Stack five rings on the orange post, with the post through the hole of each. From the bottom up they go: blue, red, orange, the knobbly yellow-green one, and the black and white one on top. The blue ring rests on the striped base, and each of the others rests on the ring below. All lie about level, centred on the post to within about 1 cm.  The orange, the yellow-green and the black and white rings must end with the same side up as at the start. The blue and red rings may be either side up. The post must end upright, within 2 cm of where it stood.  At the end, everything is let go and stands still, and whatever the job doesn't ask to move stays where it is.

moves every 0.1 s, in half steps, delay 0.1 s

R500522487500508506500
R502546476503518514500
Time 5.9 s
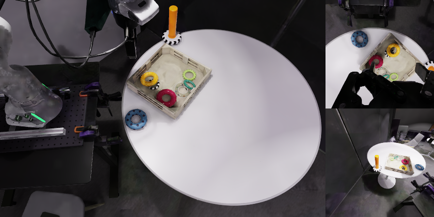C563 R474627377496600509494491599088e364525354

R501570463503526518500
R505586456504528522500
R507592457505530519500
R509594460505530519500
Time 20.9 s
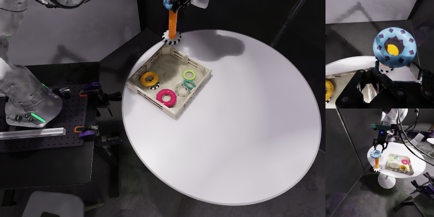C563 R517653462463584540575501566071e438565382

hold
R498502494507500506490
R498504488512500510490
R498514490512500510490
R500520496514500508490
R501526504512498504490
R498526511512498504490
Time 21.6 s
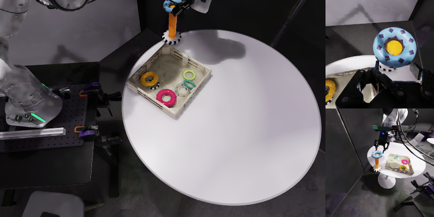C563 R517656459461583540575503566071e439566381

R499526515511498502490
R502526516511500500490
R504538516511500500490
R506548517510500498490
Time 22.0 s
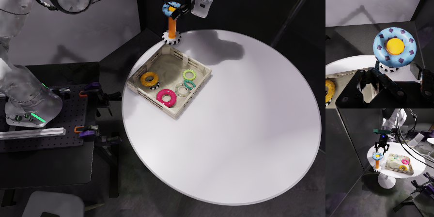C563 R516660459459582540574504567071e441568381

R509570518512502498490
R510586520512502498490
R509572518512502498490
R507578519510502498490
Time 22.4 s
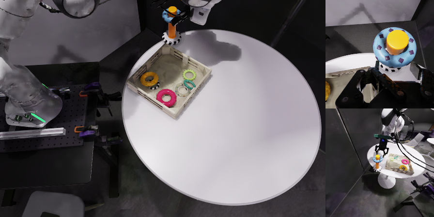C563 R516669458458582540574505567071e442572382

R510580520509502496490
R512562521511502496490
R512564521511500496490
R512562521511500496490
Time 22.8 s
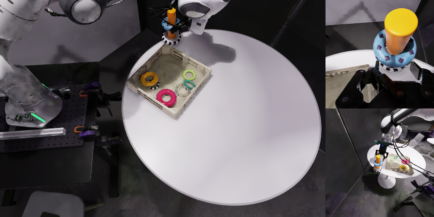C563 R515681458458581540574505567071e444577383

R514562520511502496490
R514546520511502496490
R514540520509502496490
R514534520509502496490
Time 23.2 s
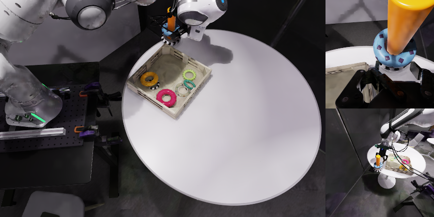C563 R515689458458581540574505567071e446582383

R514530520511502496490
R514530520511502496490
R513528519511502496490
R514524520509502496490
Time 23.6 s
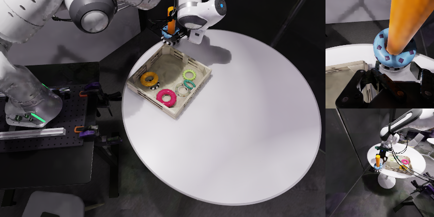C563 R515693458458581540574505567071e447585384

R512522521509502496490
R512522521509502496490
R511518519509502495490
R513514519509502495490
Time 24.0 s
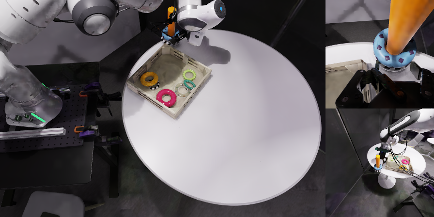C563 R515696459457581540574505567071e447587384

R513508519509502495490
R513504517509502496490
R513504517509502496490
R510504515509502496490
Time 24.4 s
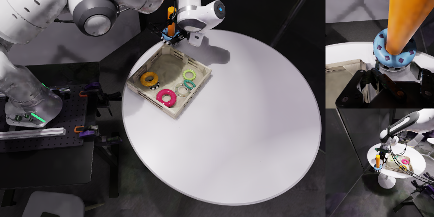C563 R515697459458581540574505567071e447588384

R509504514509502496490
R506502511507502497490
R504500505
hold
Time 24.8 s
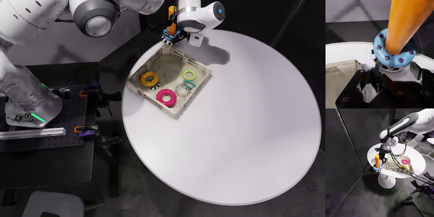C563 R517698461460581543574501567071e447589384

hold
hold
hold
hold
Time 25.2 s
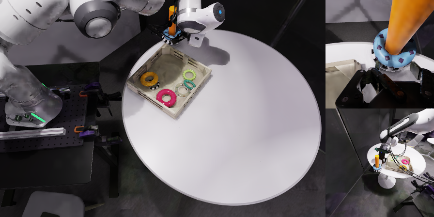C563 R517698461460580545574500567071e448589384

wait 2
R497500499498500501517
R497500499498500501517
R497500499498500501517
R497500499498500501509
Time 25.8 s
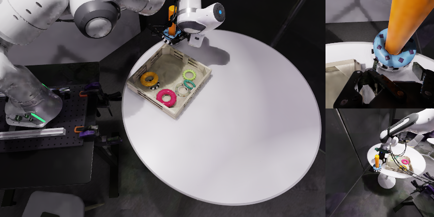C563 R517698461460580545574500567083e448589384

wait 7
R507494489
R514490480
R523470466497492497500
R534448453496484495500
R528428427495474491500
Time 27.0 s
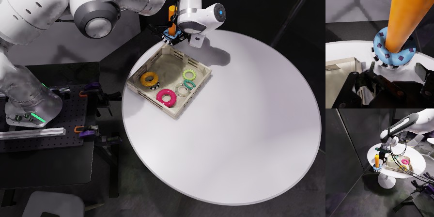C563 R518697459460580544574500567088e448588383

R521418409493468488500
R508430395491466488500
R493444390492468490500
R478458389493470492500
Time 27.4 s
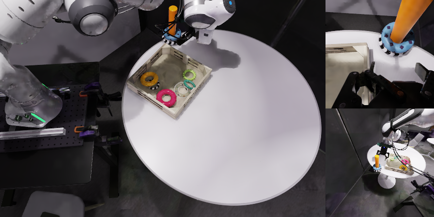C563 R523687449461584537566498575088e447583381

R468472386493470494464
R463478384493470494464
R461482384493470494467
R459486385493470492477
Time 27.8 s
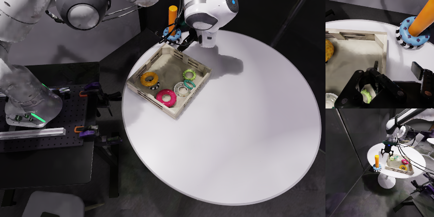C563 R521684435460587530556497583070e446575377

R460490387492470490486
R463492390494472489500
R464498392493472488500
R465502394493472488500
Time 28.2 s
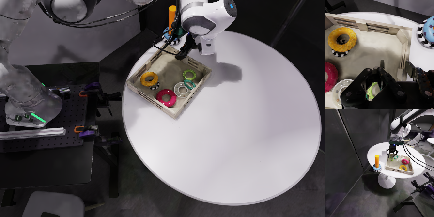C563 R517684420459588522546499589051e443567373

R465504394495472487500
R465506396495472487500
R467508395495472487500
R468510397495472487500
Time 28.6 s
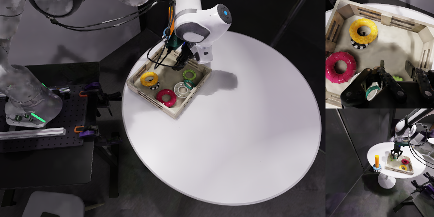C563 R513686406461591515535499594051e440561370

R469512399496474489500
R469512407496476489500
R474512418496478491500
R479508431496482491500
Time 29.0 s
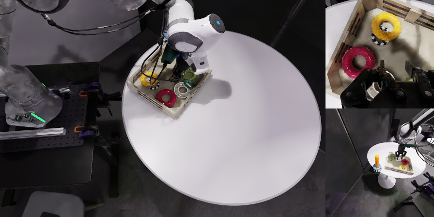C563 R508689392463592510526500597051e438557367

R486502452497486493500
R492502460498488494500
R496502465500490494500
R498504467500492494500
